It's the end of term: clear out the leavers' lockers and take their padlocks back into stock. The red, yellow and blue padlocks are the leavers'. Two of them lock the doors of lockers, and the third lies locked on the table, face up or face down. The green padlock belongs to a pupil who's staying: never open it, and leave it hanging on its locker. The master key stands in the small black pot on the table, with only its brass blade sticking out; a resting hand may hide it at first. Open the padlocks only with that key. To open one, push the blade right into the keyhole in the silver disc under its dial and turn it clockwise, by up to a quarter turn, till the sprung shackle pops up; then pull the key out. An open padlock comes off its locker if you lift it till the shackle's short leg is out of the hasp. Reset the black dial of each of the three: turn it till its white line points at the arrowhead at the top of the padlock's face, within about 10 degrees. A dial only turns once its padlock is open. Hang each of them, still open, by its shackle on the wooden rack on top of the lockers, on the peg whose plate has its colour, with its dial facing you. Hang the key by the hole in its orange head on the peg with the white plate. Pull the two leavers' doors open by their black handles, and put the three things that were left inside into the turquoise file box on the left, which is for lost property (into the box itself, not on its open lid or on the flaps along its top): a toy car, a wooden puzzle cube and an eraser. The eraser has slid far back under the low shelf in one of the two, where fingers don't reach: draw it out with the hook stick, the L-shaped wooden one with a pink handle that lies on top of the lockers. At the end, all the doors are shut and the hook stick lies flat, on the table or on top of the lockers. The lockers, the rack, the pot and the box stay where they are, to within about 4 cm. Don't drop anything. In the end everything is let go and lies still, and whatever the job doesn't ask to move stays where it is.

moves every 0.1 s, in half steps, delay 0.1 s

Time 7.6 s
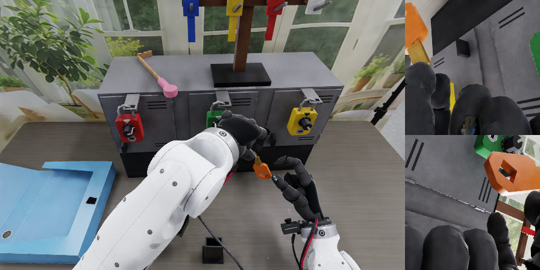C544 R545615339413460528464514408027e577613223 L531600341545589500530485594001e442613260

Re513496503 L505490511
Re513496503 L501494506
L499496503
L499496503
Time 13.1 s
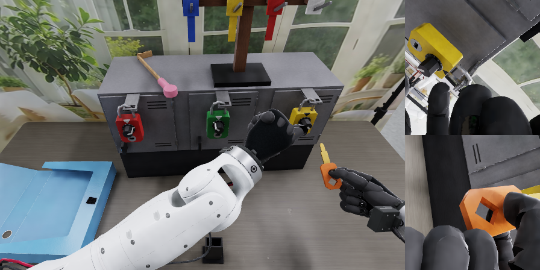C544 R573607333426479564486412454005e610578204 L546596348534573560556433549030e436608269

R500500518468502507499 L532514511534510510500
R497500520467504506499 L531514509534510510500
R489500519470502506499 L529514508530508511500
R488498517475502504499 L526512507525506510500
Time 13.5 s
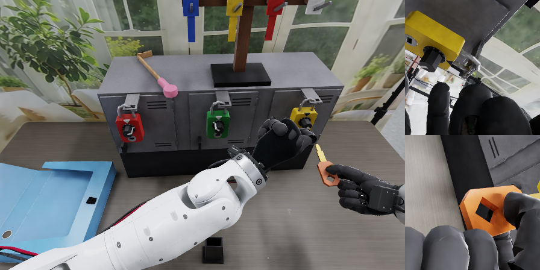C544 R572608336429491570492403479005e614576213 L552598351534558574564428527030e438605273

R491500513479502502499 L522506504522506507500
R494498510489500501499e521460528 L513504503512504505500
R497500508491500500499e520454526 L511504504511504504500
R496504505486500503499 L514502502515504503500
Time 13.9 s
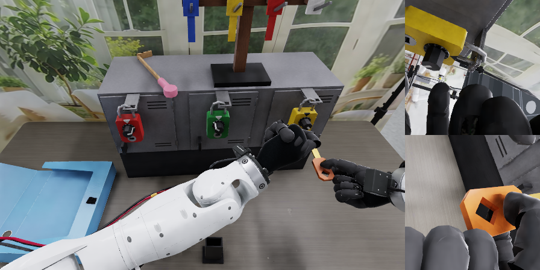C544 R570608338430498571494400492005e619570221 L555599352534550580568428516030e440603276

R495504507483502502499 L517506503516504505500
R496502511485502501499 L517504503516504505500
R497500508489500501499 L515504503513504504500
R503500505e507464519 L509502500505502502500
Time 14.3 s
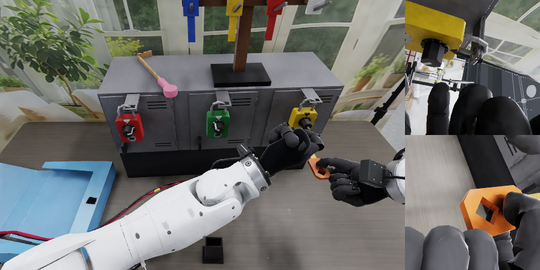C544 R569609339430504571497400504005e622561227 L558600353535542584570429506030e442602277

R502500504e505478509
hold
L503498496
L503498496
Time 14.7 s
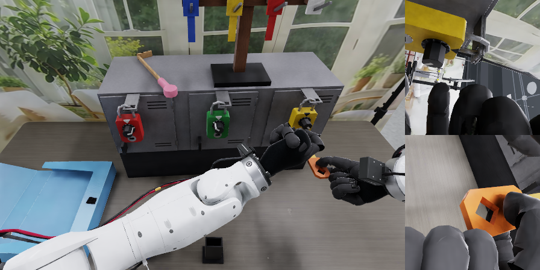C544 R569609340430506571497400505005e622556230 L558600353535541584570429505030e443601278

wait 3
R501500511 L514494520
R501498520 L527488536502498499500
R505500518501498497499 L524484542
R506504512 L516490537
R504506507 L509494527
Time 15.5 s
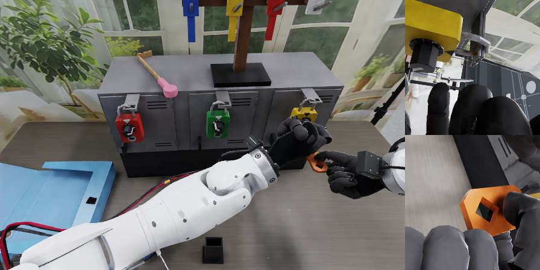C544 R569608343430504571498400503005e623545236 L563598358535540585570429504030e449599280

R503504510500500496499 L506500521
R500500513 L505504522
R500500513 L504504521502498499500
R502502513500498500499 L501502520
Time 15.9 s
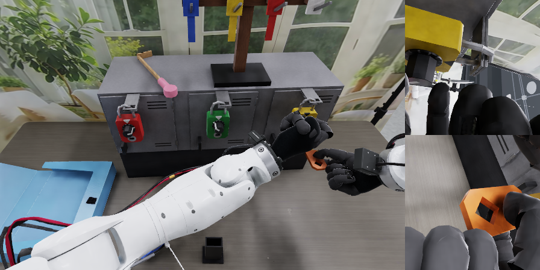C544 R569608346430505571496400503005e622537241 L565598362535539585570429504030e454597282

R502502513 L502504517
R502500513502498499499 L503502519
R501500506 L502502513
L497500508499498498485
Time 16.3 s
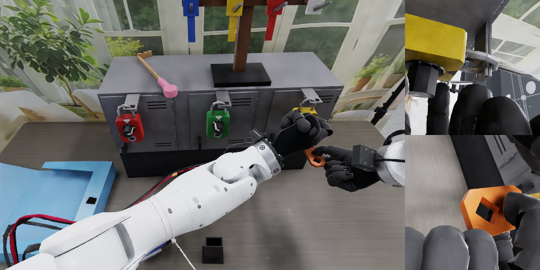C544 R569608348429505570496400503005e621534244 L566599364535539585570429504030e457595283

L496500506499498498485
L497500504498498501495
L497500504
hold
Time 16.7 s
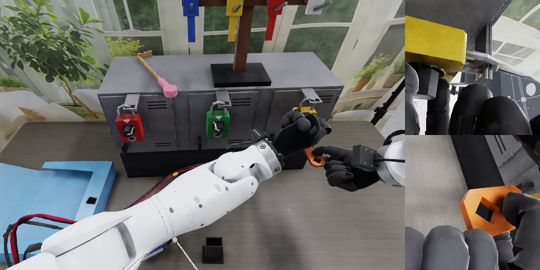C544 R569608348429505570496400503005e621534244 L566599365534539585570429505020e457595283

hold
L497500504500500500483
L497500504500500500483
L499500503500500500484
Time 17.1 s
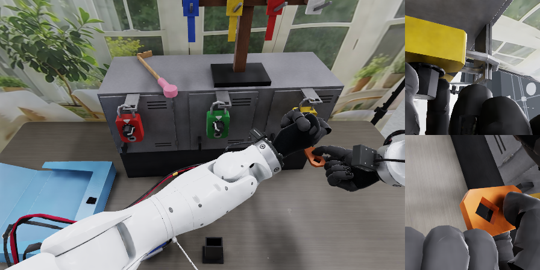C544 R569608348429505570496400502005e621534244 L566599365534539585570429504020e457595283

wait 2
L498498501
L498496501
L500496500
hold
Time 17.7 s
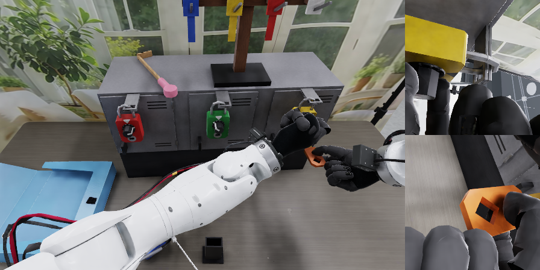C544 R569608348429505570496400502005e621534244 L566599365534539585570429504020e457595283

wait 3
R498498510499500503499
R500496518498498505499
R501498515
R502502513
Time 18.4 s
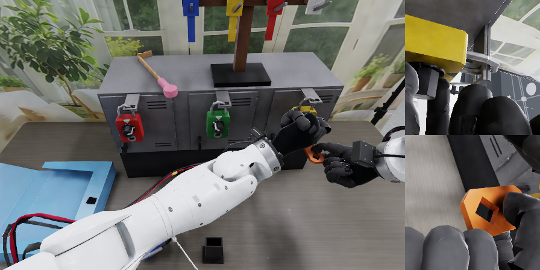C544 R569608350428503569498400503005e620532247 L566599365534539585570429504020e457595283

R497502513
R498500510
R498500510
R497500513
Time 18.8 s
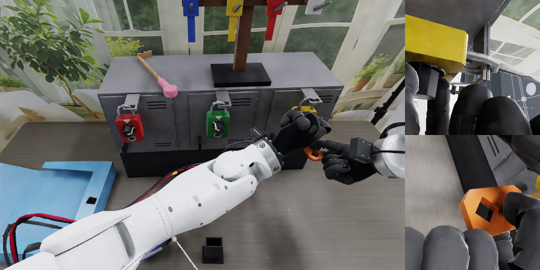C544 R569608352428503569498400503005e619531250 L566598365534539585570429504020e457595283

R498500510
hold
hold
hold
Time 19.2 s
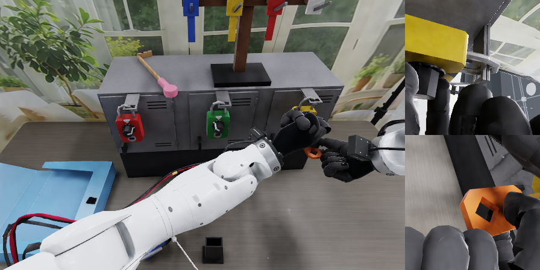C544 R569608354428504569498400503005e618530252 L566598365534539585570429504020e457595283

hold
R499500507
R498500514
R497500517
R497500517
R498500510499500516499
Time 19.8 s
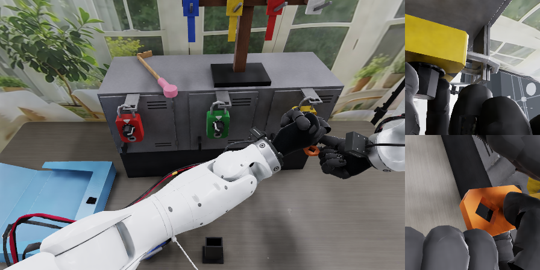C544 R569608356428504569498400503005e617529254 L566599365534539585570429504020e457595283

R500500504498500530499
R504504500496500536499
R504504500495500534499
R504504500495500534499
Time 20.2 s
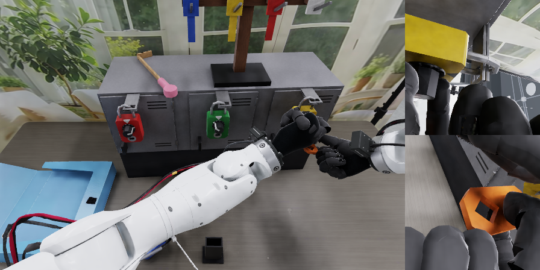C544 R568607357428489569519402505005e617532256 L566598365534539585570429504020e457595283

R503506501497500533499
R503506501497502533499
R503506501495502534499
R503506501495500534499
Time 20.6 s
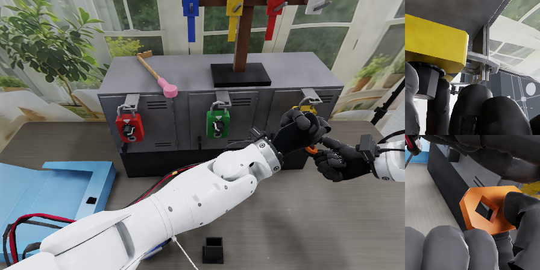C544 R568608357433473569544410507005e616536260 L566598365534539585570429504020e457595283

R503506501497500533499
R502506499497500533499
R500506500495500534499
R500506500496500536499e477522543
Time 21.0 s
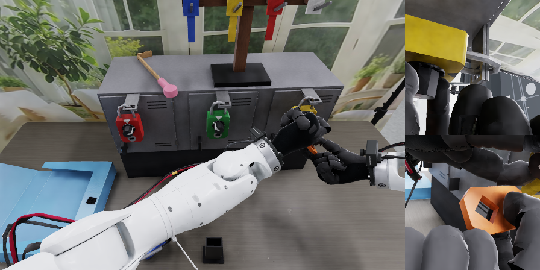C544 R568608357442458570565425509005e614541265 L566598365534539585570429504020e457595283

R500506500496500536499e473522548
R500510500496498531499
R500510500496500531499
R500508500497500520499
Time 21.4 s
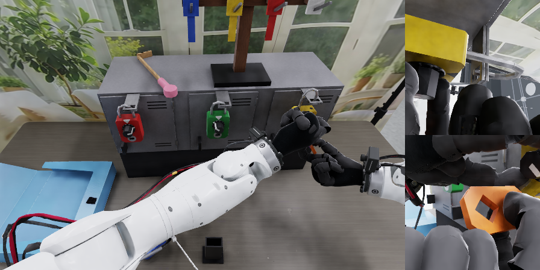C544 R568607357454446571583445511005e610546273 L566598365534539585570429504020e457595283

R502508499e489502514
R503506480
R504504464
R505504448497500495499
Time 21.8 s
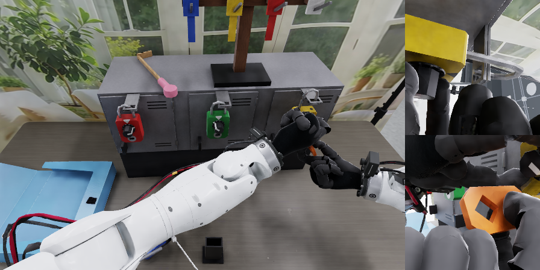C544 R568608355457444571585449511005e608547275 L566599365534539585570429504020e457595283

R506502445498500492499e517464476
R506498463e504472491
R503498471501500493499
R502498470502500490499
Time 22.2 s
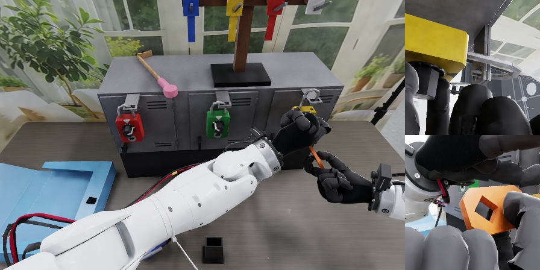C544 R569609346455446571583446512005e611543270 L566599365534539585570429504020e457595283

R505498470501500493499
R503498476499500494499
R502500481499500494499
R501498484
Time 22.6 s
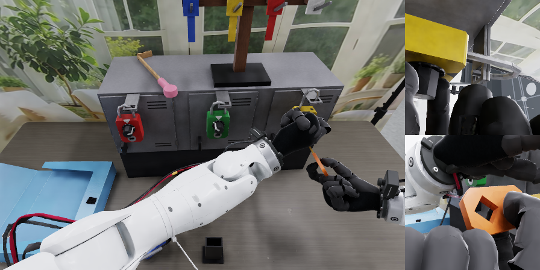C544 R569609341452449571580441512005e614539265 L566599365534539585570429504020e457595283

R501498484501500497499
R503500483502500495499
R503500483e503486492
R501500488499500498499e501488497
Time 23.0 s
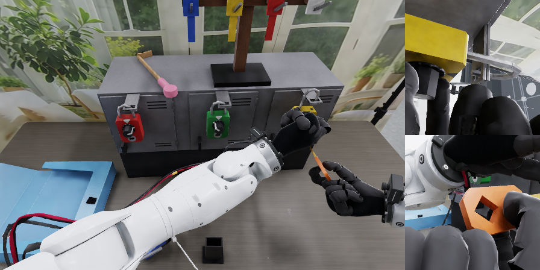C544 R570608338450449570578438511005e615538263 L566598365534539585570429504020e457595283

R500500496
hold
hold
hold
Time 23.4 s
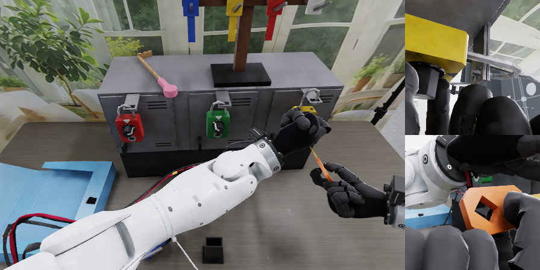C544 R570608337450450571578438511005e615537262 L566598365534539585570429504020e457595283

hold
R501504497499500498499e502498495
R504508491497502495499e506498486
R508514485497502490499e512500471
R509520478495502487499e518502460
R509526473495504485499e521506449
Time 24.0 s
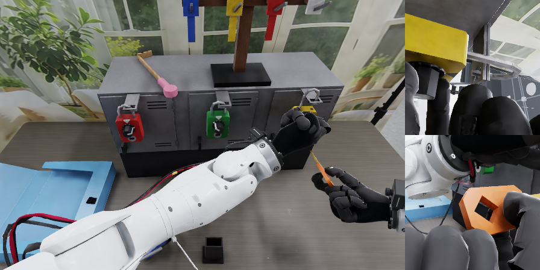C544 R571611335448455572574434512005e617537258 L566598365534539585570429504020e457595283

R504530469495504485499e522512442
R499534467495502485499e521522435
R490536467494502483499e520530429
R477536469495502482499e517538427
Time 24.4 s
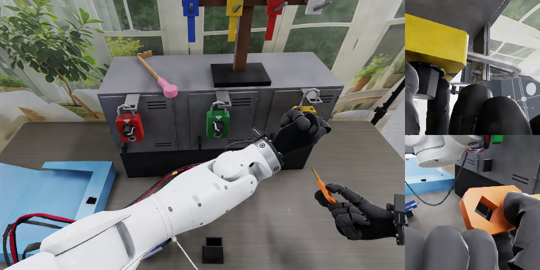C544 R572619328443466575564425515005e621540246 L566598365534539585570429504020e457595283

R464532473498500483499e511548429
R454526481501498484499e506558436
R444520491503496485499e499568445
R436512501508494485499e493578450
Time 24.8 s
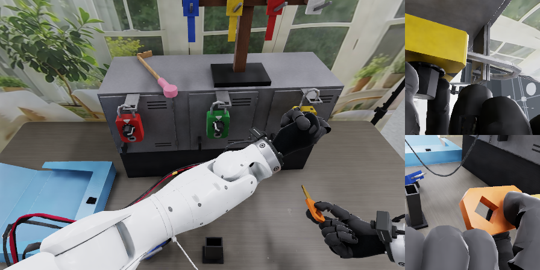C544 R564628322438477575552417518005e623550233 L566598365534539585570429504020e457595283

R437502508509496487499e489574461
R432496512512496487499e485572474
R431486519513496486499e480570483
R438482523512498489499e479564490
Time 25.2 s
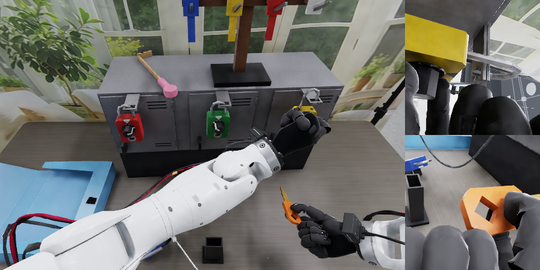C544 R552630323433481572541410514005e621565226 L566598365534539585570429504020e457595283

R445474524512498492499e480556497
R455478518512498492499e482546500
R465478515511498495499e486534503
R479486511e490520503
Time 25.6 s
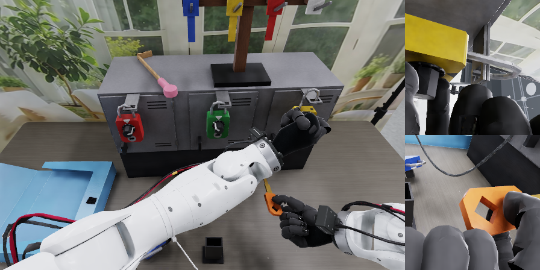C544 R542627327431481570533406508005e617575224 L566598365534539585570429504020e457595283

R492492506e496508502
hold
hold
hold
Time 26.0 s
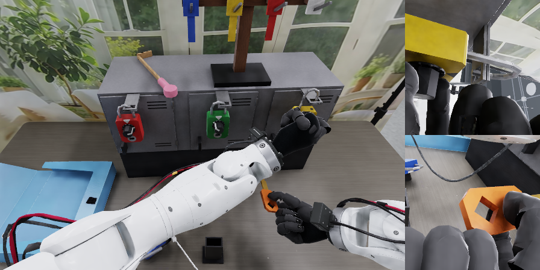C544 R540626328431480569533406506005e616577225 L566598365534539585570429504020e457595283

hold
L500490500
L500482500
L498476501
L499474503
L501484479
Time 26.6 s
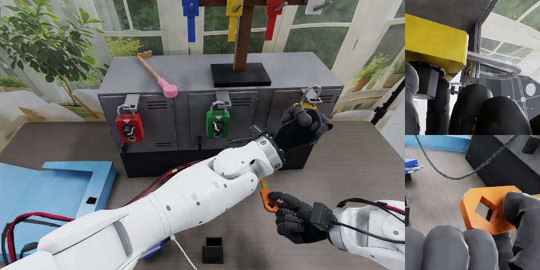C544 R540626328431480569533406506005e616577225 L566595365534539585570429505020e455595283

L502494456
L501498439500504500490
L493492438500506500490
L467468447503514496490
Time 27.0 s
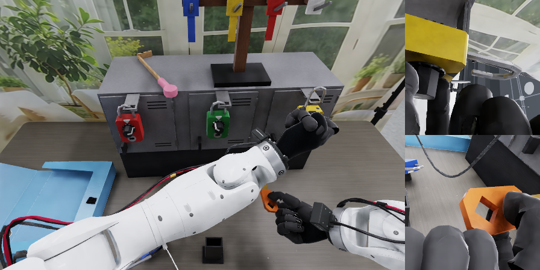C544 R540626328431480569533406506005e616577225 L565593357535539585570428504020e450597282

L442448453504522495490
L425436471505514497490
L423432481505504497490
L423434494506494499490
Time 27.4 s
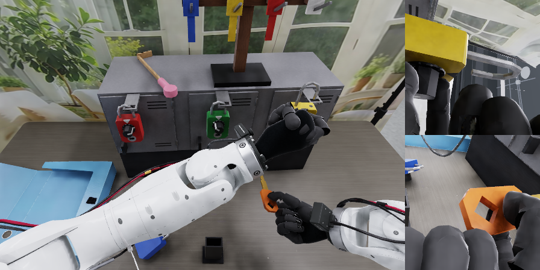C544 R540626328431480569533406506005e616577225 L553583349544536582568427495020e435599281

L420438507506486499490
L420440514503488501490
L420440518500492500490
L416438525497496499490
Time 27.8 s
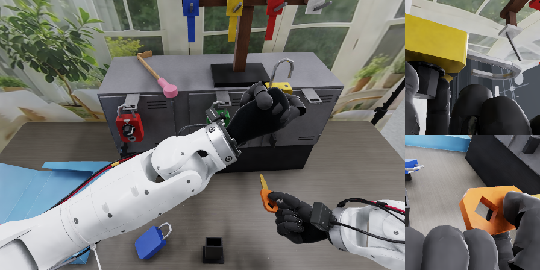C544 R540626328431480569533406506005e616577225 L537571351538534586569427499020e421596279

L417438526496498500490
L418438528496500500490
L418438528495502498490
L451462518
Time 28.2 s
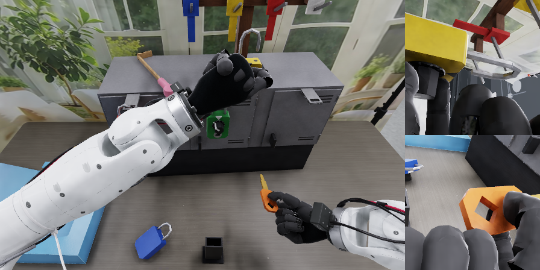C544 R540626328431480569533406506005e616577225 L520560356537539584568427503020e411592279

L484484508
hold
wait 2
L503482501498498501490
L505462504
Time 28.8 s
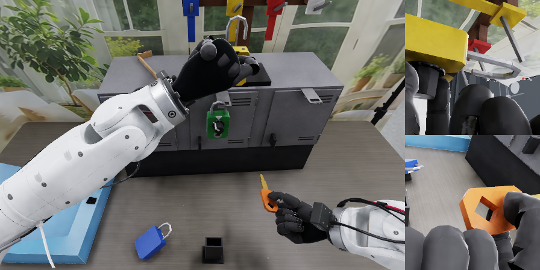C544 R540626328431480569533406506005e616577225 L516556358537539584568427504020e408589279

L506444504
L505444506502498499490
L502470521
L498494537
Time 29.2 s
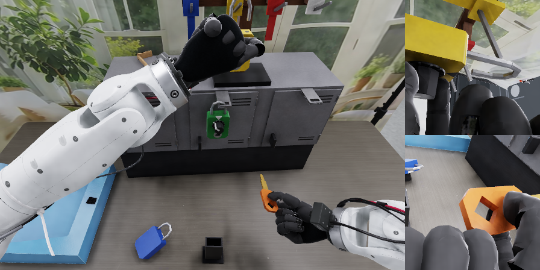C544 R540626328431480569533406506005e616577225 L517547360536539585568427505020e410587282

L494516546
L495520538
L497518526
L499514521
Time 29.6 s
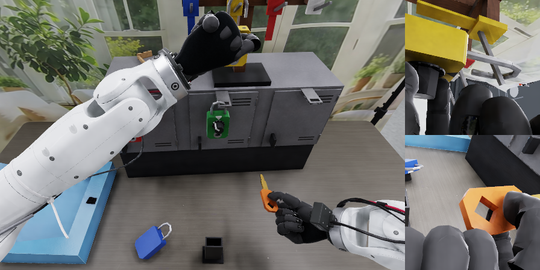C544 R540626328431480569533406506005e616577225 L517549367536539585568427505020e412586284

L500512518
L499514516
L498512514
L500508509
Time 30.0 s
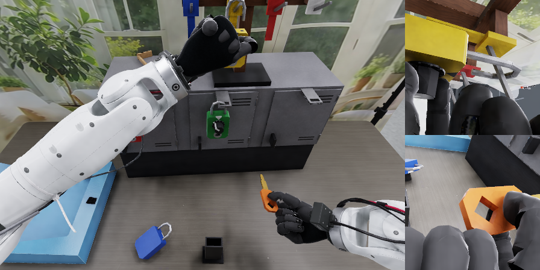C544 R540626328431480569533406506005e616577225 L516552370536539585568427505020e413586285

L501508506
L500512504
L500516504
L500516504
